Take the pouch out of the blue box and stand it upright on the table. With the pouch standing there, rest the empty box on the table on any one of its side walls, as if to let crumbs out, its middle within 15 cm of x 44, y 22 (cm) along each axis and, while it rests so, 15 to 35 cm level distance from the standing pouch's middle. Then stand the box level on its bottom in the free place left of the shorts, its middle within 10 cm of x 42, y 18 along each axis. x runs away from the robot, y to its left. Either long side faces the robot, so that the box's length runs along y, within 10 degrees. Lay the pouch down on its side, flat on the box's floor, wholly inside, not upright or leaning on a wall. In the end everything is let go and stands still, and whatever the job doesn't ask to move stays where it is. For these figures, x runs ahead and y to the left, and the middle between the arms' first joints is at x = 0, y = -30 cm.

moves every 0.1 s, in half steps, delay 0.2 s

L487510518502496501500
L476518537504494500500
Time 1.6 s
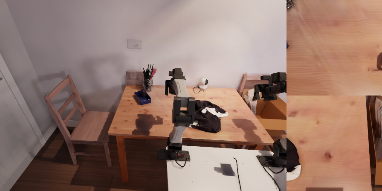C533 R702651474505569572600499494074 L552649487507567574600499492074

L462530557506490501500
L452548570505486503500
L452564575501488503500
L450572574501488503500
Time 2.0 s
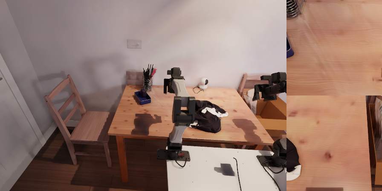C533 R702651474505569572600499494074 L550647490505563577600499495074

L448574573501488503500
L447572575503488504500
L463562551499492502500
L463562551499492502500
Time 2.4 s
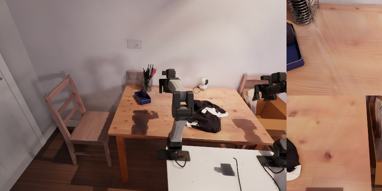C533 R702651474505569572600499494074 L541653503498559581600499503074

L458564556501490503500
L449572567501486503500
L459568549496490503500
L457560548499488502500
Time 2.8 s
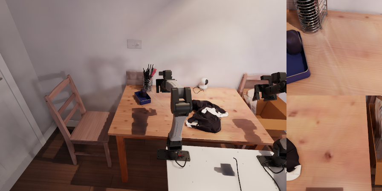C533 R702651474505569572600499494074 L536657512494555583600499508074

L453550557503486504500
L443554570505484503500
L452548555503486504500
L450546554504486502500
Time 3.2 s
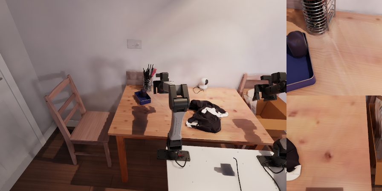C533 R702651474505569572600499494074 L531664520490554583599500512074

L450542560506484501500
L443546575508482502500
L452548555504484500500
L452554550503484499500
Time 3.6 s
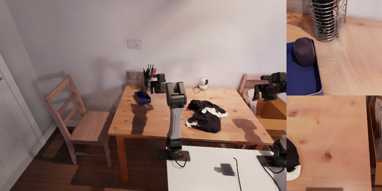C533 R702651474505569572600499494074 L526668527486552584599501516074

L450552554503482499500
L443554568506480501500
L452552550503484499500
L454554540501484498500
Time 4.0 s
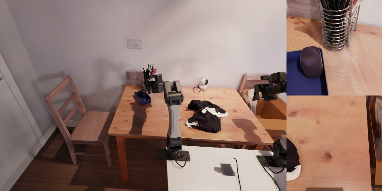C533 R702651474505569572600499494074 L519673538480547586597501523074

L457552535501486498500
L459548540503486499500
L461552535501486498500
L466554526497488496500
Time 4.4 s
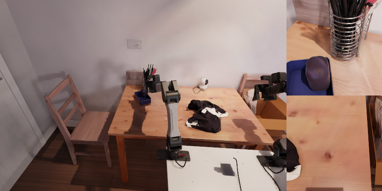C533 R702651474505569572600499494074 L514676545475544587596500527074

L472550518496488498500
L472548513495490497500
L474548512495490497500
L474552512495490497500
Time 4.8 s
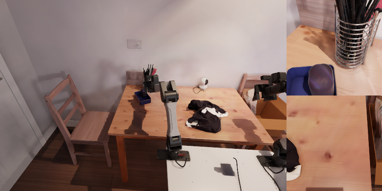C533 R702651474505569572600499494074 L512677550472541587595500530074

L473556510495490497500
L474558508493490497500
L477556507493492497500
L479552503493492497500
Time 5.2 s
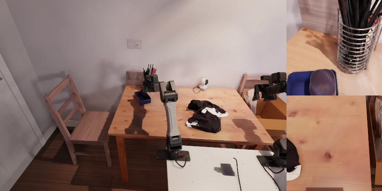C533 R702651474505569572600499494074 L510678552471540587595500532074

L483548499493494497500
L484548497493494497500
L484548497493494497500
L486548498493494497500
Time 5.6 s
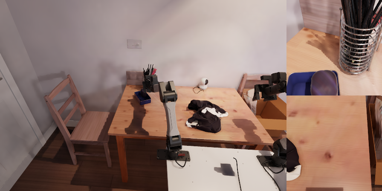C533 R702651474505569572600499494074 L509678553470540587594500533074

L486546496493494497500
L493532497495496497500
L497512496
hold
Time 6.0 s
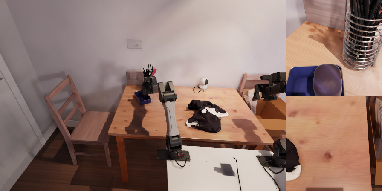C533 R702651474505569572600499494074 L507684553469542585594499535074

L501496498
L503496499
L503496499
L503496499
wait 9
L490498513
L478496527500498500500
L467504551
L461522559
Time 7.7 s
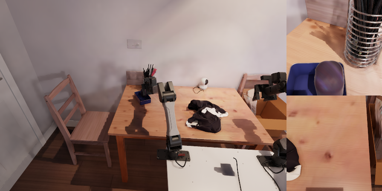C533 R702651474505569572600499494074 L507684554468542585593499536074

L465552541487498499500
L476580524479500497500
L483584517478502496500
L488574516480502495500
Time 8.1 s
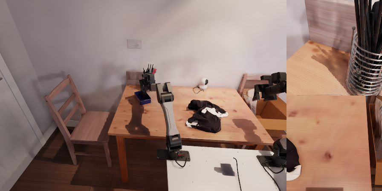C533 R702651474505569572600499494074 L502677564466534588593497537074

L489564515484502497500
L490556511486502498500
L491552505486502498500
L492554503484502497500
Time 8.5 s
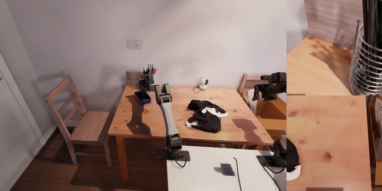C533 R702651474505569572600499494074 L500683568466537586593498538074

L491556505484502497500
L490558506486502498500
L491560505484502497500
L492562498484502497500
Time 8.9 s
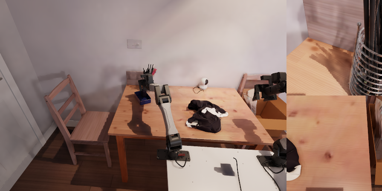C533 R702651474505569572600499494074 L499683571466536587593498538074

L494558493484504497500
L496554489484504497500
L495552491486502498500
L495552491486502498500
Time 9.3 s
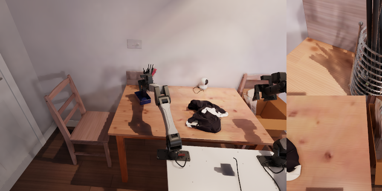C533 R702651474505569572600499494074 L498684572465537586593498538074

L497550492486502498500
L498546490486502498500
L499534493490502498500
L502514496
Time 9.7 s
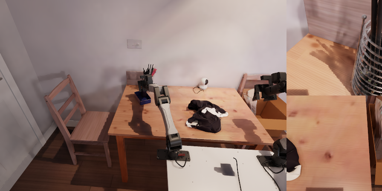C533 R702651474505569572600499494074 L498688572465540585592499538074

L504496502
L502488505
L502488505
L500486504
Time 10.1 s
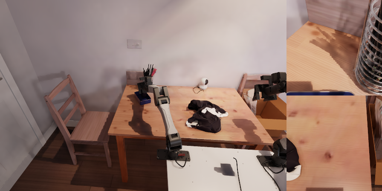C533 R702651474505569572600499494074 L498692570466544583592499538074

L501490503
L501490503
L501492503
L501492503
L501492503
L501492503
L501492503
L501492503
L501492503
L501492503
L501492503
L499494502
